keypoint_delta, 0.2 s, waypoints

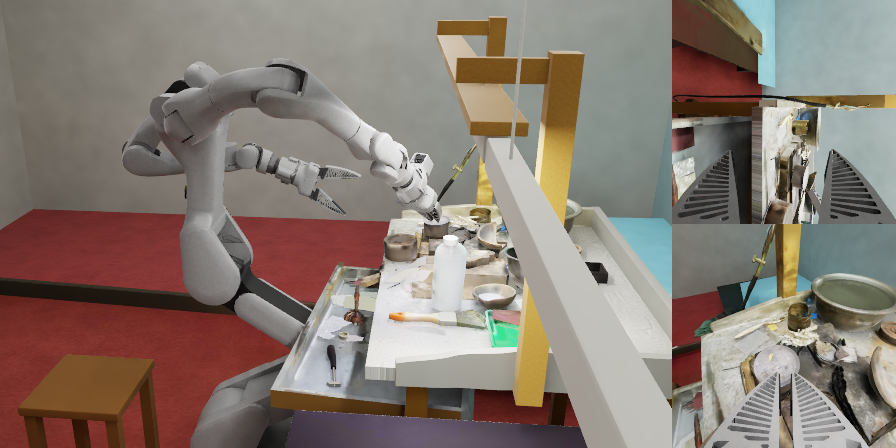R 270 630 1781, 44 64 63, 83 -1 -56, 13. L 45 644 2029, 93 34 -10, 34 -94 -3, 119. Camera 938, 0 34 94, 100 0 0

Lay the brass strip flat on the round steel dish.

R523482450467533477479530479
